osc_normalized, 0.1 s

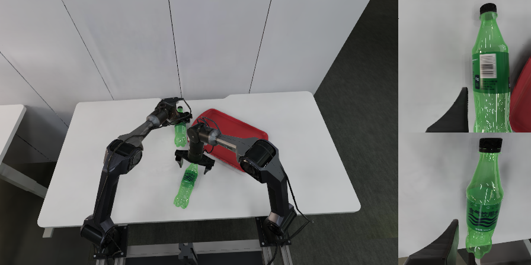R 251 -19 108, -18 13 -97, -34 -94 -7, 99. L 511 44 96, 40 -12 -91, -1 -99 13, 85. Camera -145 -34 987, 55 -2 -84, -7 -100 -2

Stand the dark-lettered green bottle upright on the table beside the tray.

[0.006, 0.016, -0.012, -0.003, 0.002, -0.010, -1.00, 0.000, 0.000, 0.000, 0.000, 0.000, 0.000, -0.73]
